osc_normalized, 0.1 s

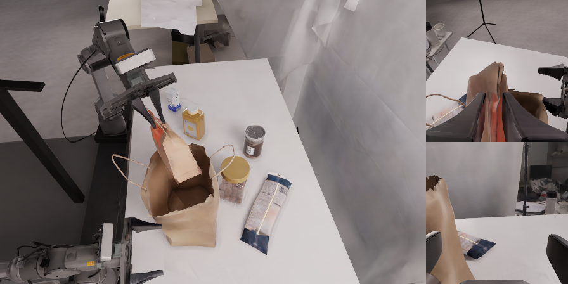R 186 -306 218, 100 -1 -4, -1 -100 -9, 100. L 226 -109 455, 36 -78 -51, -93 -33 -15, 14. Camera 289 -554 902, 9 63 -77, 99 -14 0

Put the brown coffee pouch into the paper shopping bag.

[0.000, 0.000, 0.000, 0.000, 0.000, 0.000, -1.00, 0.007, -0.025, -0.065, 0.028, 0.025, -0.001, 1.00]
